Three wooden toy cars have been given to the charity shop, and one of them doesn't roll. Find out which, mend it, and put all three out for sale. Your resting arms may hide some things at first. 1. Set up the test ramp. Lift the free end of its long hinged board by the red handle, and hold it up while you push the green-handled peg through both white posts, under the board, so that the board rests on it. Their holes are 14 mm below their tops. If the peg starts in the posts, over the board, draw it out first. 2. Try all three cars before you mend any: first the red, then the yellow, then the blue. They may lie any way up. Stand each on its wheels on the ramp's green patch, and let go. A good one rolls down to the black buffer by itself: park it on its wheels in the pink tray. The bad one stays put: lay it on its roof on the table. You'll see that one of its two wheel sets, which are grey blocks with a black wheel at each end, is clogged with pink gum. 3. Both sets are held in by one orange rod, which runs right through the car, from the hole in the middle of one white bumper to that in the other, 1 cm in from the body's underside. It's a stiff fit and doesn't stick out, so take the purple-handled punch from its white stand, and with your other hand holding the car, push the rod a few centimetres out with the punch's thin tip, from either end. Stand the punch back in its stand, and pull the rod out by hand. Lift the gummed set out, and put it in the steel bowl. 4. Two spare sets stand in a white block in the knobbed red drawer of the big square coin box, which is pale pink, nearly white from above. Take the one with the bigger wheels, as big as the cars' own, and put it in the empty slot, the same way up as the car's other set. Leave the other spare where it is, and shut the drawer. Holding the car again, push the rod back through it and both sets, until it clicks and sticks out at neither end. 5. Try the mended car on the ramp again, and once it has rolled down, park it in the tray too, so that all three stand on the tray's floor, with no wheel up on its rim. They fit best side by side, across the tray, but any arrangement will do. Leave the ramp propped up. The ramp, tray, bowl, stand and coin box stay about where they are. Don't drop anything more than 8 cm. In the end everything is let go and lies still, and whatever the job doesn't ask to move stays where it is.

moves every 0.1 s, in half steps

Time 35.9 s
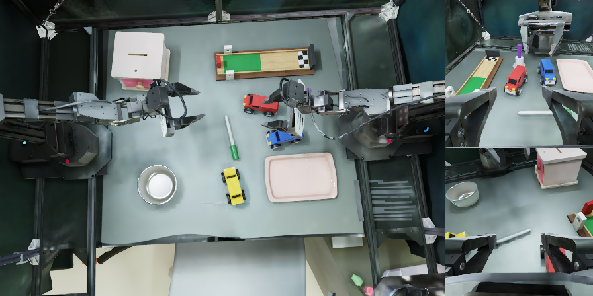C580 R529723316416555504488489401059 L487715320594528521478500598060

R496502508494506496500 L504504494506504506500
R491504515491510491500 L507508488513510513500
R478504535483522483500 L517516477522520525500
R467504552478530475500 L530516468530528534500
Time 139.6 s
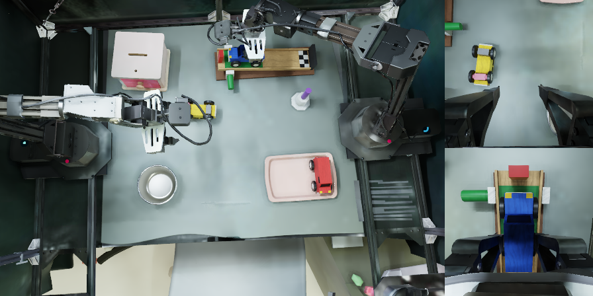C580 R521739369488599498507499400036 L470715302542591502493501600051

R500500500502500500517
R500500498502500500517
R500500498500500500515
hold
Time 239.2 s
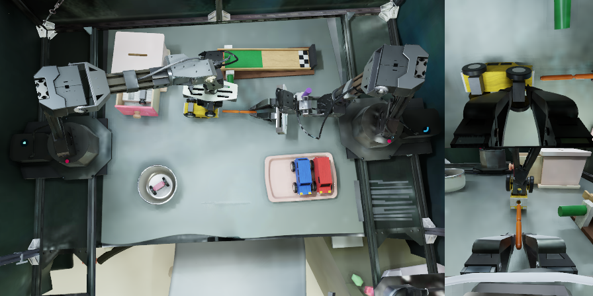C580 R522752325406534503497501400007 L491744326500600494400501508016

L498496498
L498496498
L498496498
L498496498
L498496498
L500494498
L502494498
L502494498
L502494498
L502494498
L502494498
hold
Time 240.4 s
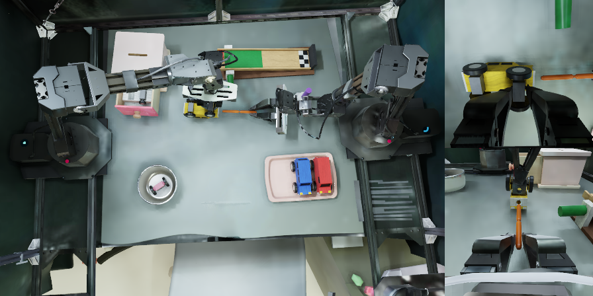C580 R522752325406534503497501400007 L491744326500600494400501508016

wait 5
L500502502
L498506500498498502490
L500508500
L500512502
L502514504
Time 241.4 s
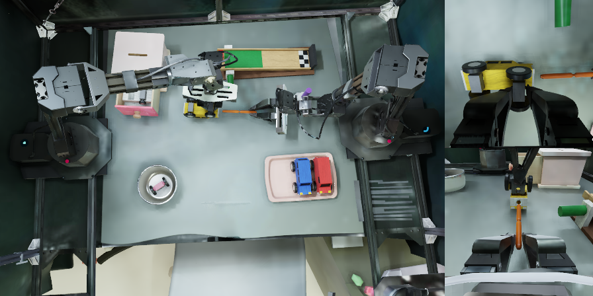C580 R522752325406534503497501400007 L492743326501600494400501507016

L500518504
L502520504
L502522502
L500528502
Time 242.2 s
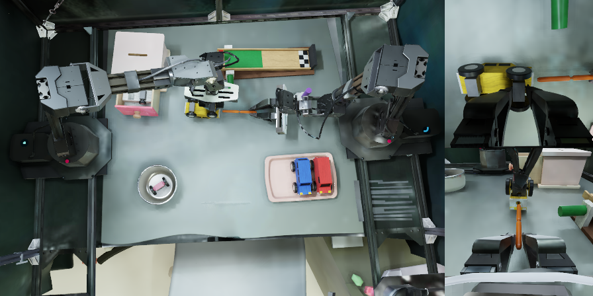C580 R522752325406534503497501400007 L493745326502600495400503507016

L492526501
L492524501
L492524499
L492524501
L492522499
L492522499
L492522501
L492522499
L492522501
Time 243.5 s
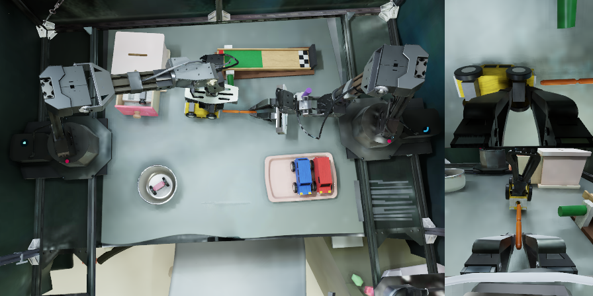C580 R522752325406534503497501400007 L492748326500600494400501507016

L498502502
L498502502
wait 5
L498502500498500500517
L500502500500500500517
L498502502500500500514
hold
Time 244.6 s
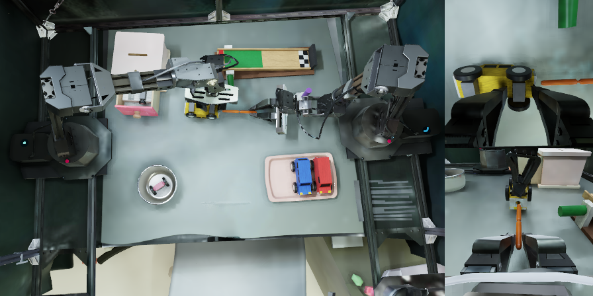C580 R522752325406534503497501400007 L492749326500600493400501507031

hold
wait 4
L500484506
L499468510504500500500
L479444515512498505500
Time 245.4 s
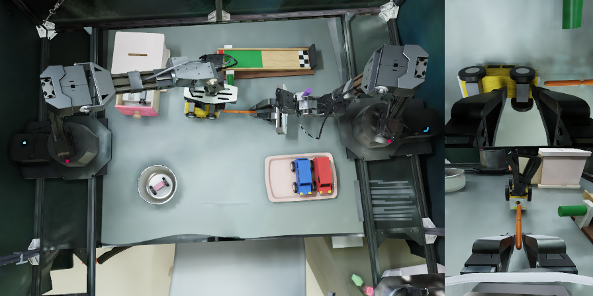C580 R522752325406534503497501400007 L490748327497600494400498507031

L463420518520494507500
L428426503527492514494
L398444490533490520494
L382466471533494522491
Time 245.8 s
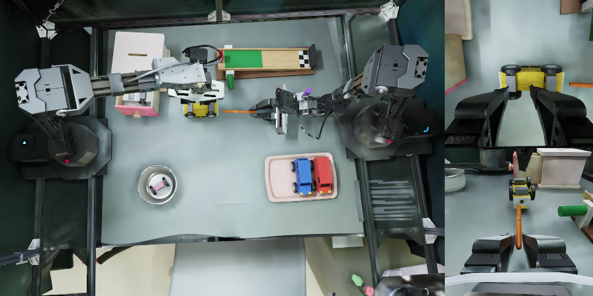C580 R522752325406534503497501400007 L477738328487599509401487499025

L380476464533496522494
L380488462535500524492
L380498462534504526495
L382508461536514526493
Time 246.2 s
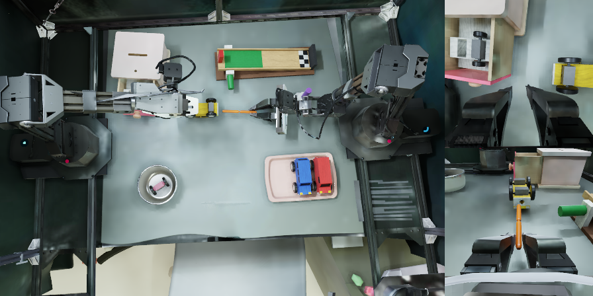C580 R522752325406534503497501400007 L455737321472592527404473495016

L384516461536518528495
L396524461534526530493
L404528464532528532500
L431536480522524525500
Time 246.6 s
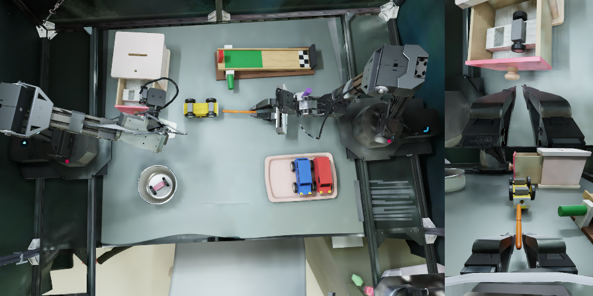C580 R522752325406534503497501400007 L437742314463580548410457501007

L454542495513516519500
L474540504505506510500
L484536505502500506500
L492522503
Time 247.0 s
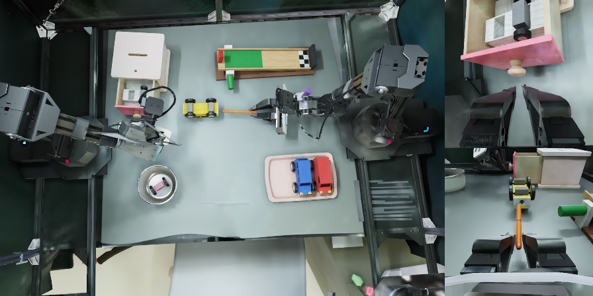C580 R522752325406534503497501400007 L433748314461577551412452505007

L494510504
L494504504
L494504504
L494504504
L494504504
L494504504
L494502506
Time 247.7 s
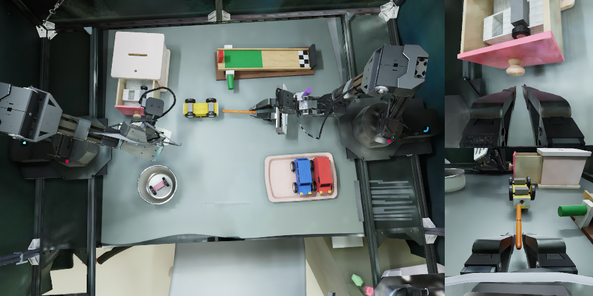C580 R522752325406534503497501400007 L433749314461576551412452504007

L494500504
hold
hold
hold
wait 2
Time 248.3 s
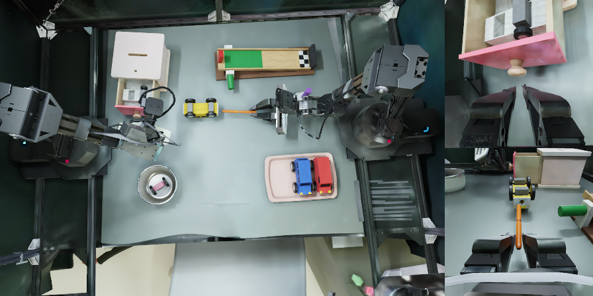C580 R522752325406534503497501400007 L433749314460576551413451504007

L499500510
L501500518
L502500532
L503500542
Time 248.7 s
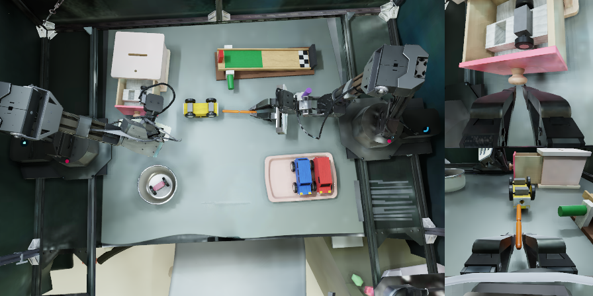C580 R522752325406534503497501400007 L433749318459575552413451503007

L503500550
L503500554
L503500554
L503500554
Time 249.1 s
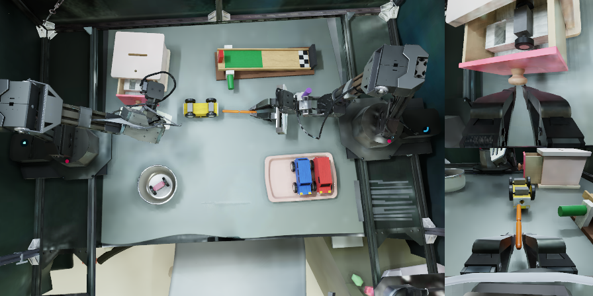C580 R522752325406534503497501400007 L433749327459575551413451503007

L503500554
L505500552
L506498536
L510498531
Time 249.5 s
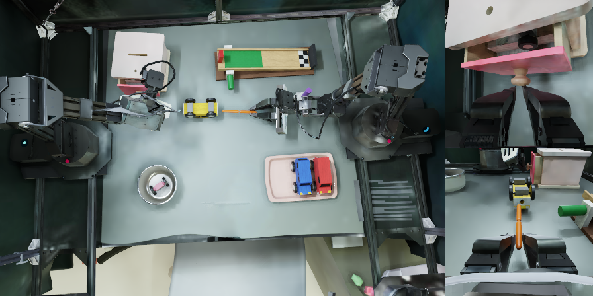C580 R522752325406534503497501400007 L432749335458575551413450503007

L512498529
L512498529
L512496525
L511498519
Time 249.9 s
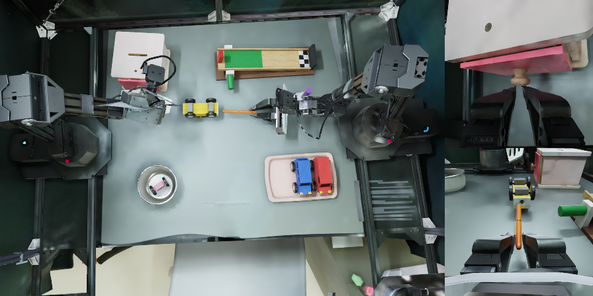C580 R522752325406534503497501400007 L432749338458575551413450503007

L511498519
L511498519500502500500
L511498521
L511496517
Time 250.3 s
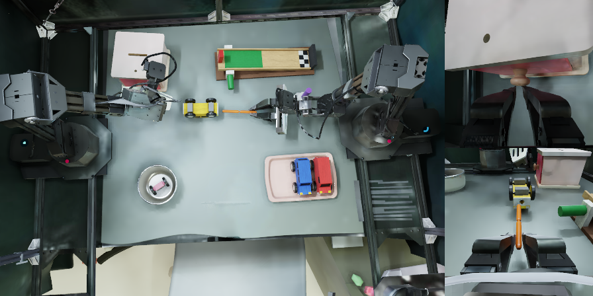C580 R522752325406534503497501400007 L432749341458575551414449503007

L511496513
L512496507
L512496507
L512496507
L512496507
L512496507
L510496507
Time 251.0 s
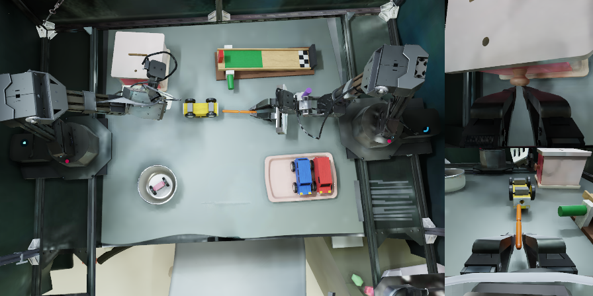C580 R522752325406534503497501400007 L433749342458575551414449503007

L510496505
L506498504
L506496504
L506496504
L504498504
L504498504
L504498502
L504498504
L504498504
L504498502
L504498504
L504498504
L504498504
L504498502
L504498504
L504498502
L504498502
L504498502
L501490482496498498500
L498482462492496499500
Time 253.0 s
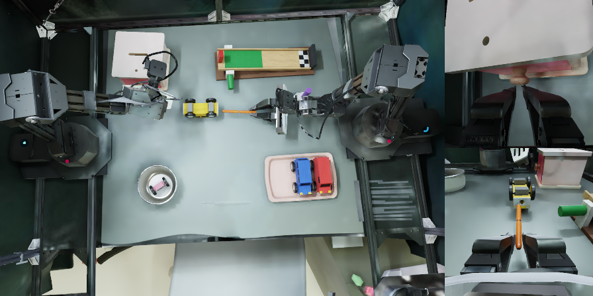C580 R522752325406534503497501400007 L433749341458576550414450503007

L512470443480504501500
L530462434468514502500
L553468447458528499509
L570476462454536497509
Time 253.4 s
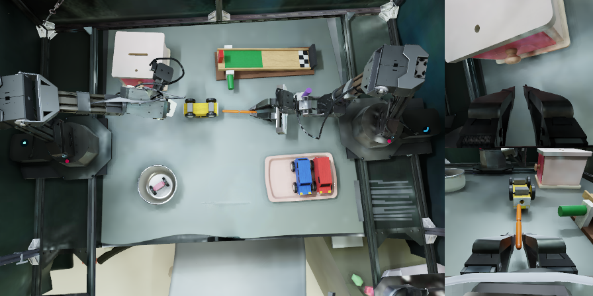C580 R522752325406534503497501400007 L438744333460583539417450523012

L580482475454540495512
L579484481454540495507
L577488483458542493510
L577488483460544492507
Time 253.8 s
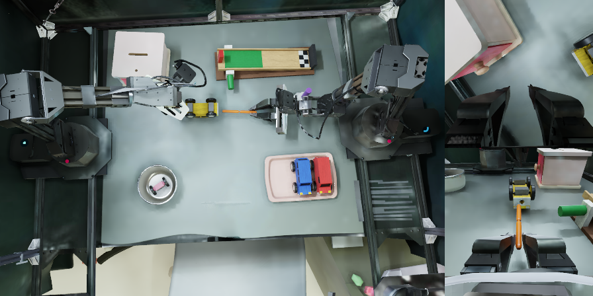C580 R522752325406534503497501400007 L452741330471592525428462557025

L577488481463548490510
L577488481463548488507
L577488483467548486510
L577486483469548484507
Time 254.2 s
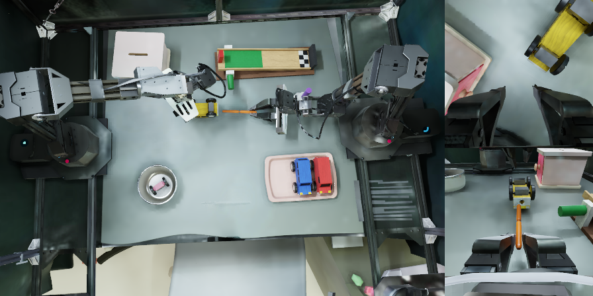C580 R522752325406534503497501400007 L464739328481598512449480584037

L575486483471550482510
L575484481471552480507
L575484485475552480511
L575482489477552479508
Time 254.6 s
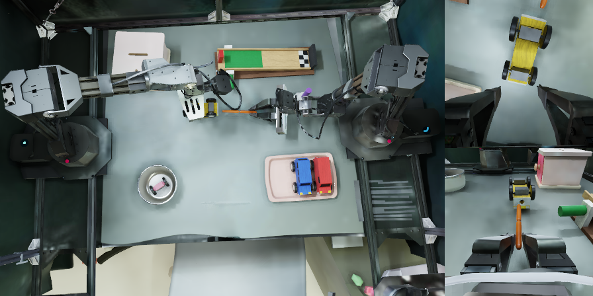C580 R522752325406534503497501400007 L476738327492600501479498598050

L563494494485542481508
L548504501491532485500
L530514502497516490500
L516518501500504494500
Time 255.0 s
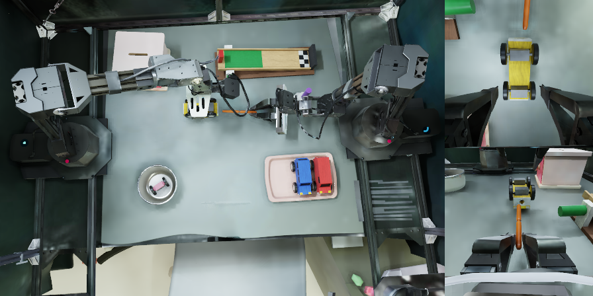C580 R522752325406534503497501400007 L482740328498600498496502600055

L510512499
L504506494
L502500492
L503500490
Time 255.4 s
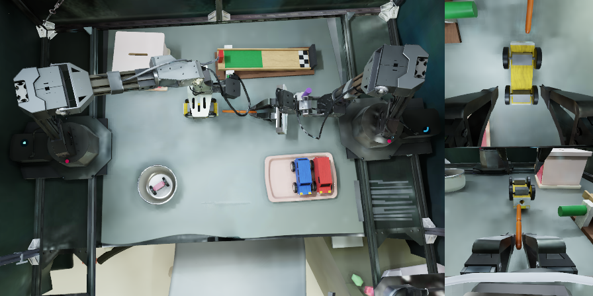C580 R522752325406534503497501400007 L483741329499600499496501600055

L503498490
L503498490
L503498490
L503498490
L503498490
L502498492
L502498494
L502496496
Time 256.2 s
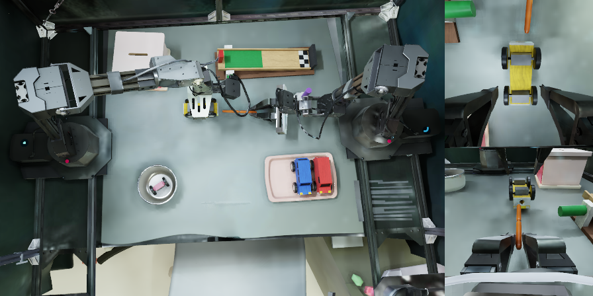C580 R522752325406534503497501400007 L483741328499600498496502600055

L502496496
L502496496
L502496496
L502496496
L502496496
L502496498
L502496498
L502496498
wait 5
L500512498
L502528498
L500540498
L496546498
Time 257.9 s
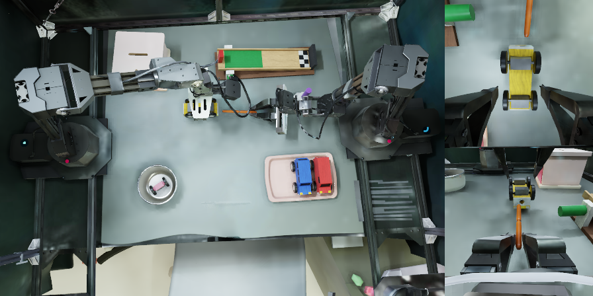C580 R522752325406534503497501400007 L484744328501600498496502600055

L494546498
L494542498
L494534498
L492532498
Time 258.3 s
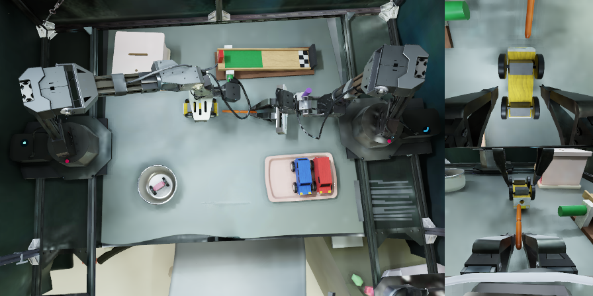C580 R522752325406534503497501400007 L484748328502600498496502600055

L492532498
L492534498
L494534496
L494528498
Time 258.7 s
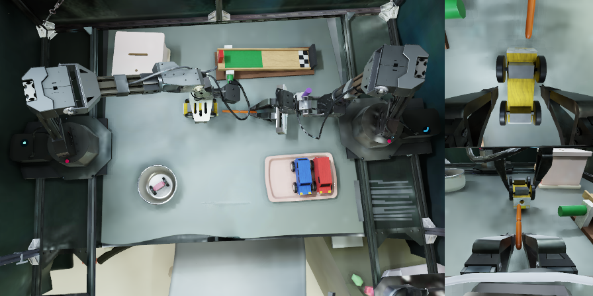C580 R522752325406534503497501400007 L484751328502600498496502600055

L492522498
L492518498
L492516498
L492516498
L492516498
L492516498
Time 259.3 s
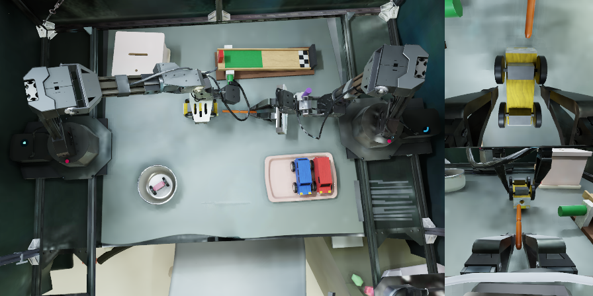C580 R522752325406534503497501400007 L484752328501600498496502600055

L496512498
L496508500
L498504500
hold
hold
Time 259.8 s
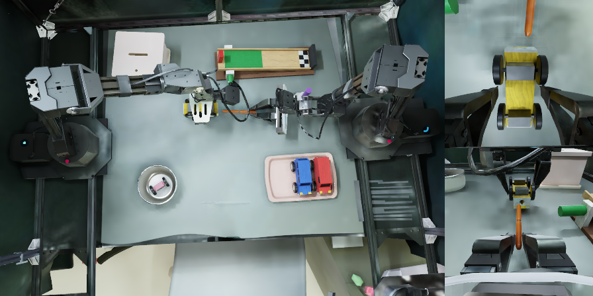C580 R522752325406534503497501400007 L484753328500600498496502600055

L500502500500500500460
L498502500500500500460
L498502500500500500460
L498502500500500500465
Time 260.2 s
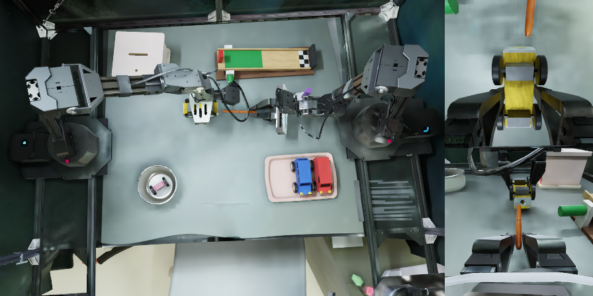C580 R522752325406534503497501400007 L484753328500600498496502600036

L498502500500500500465
L498502500500500500465
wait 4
R498500502498502500494 L498500502502506500490
R494500504 L498500504504510500490
R490500503 L498500502504514500490
R486500503500504500494 L498498502504514500490
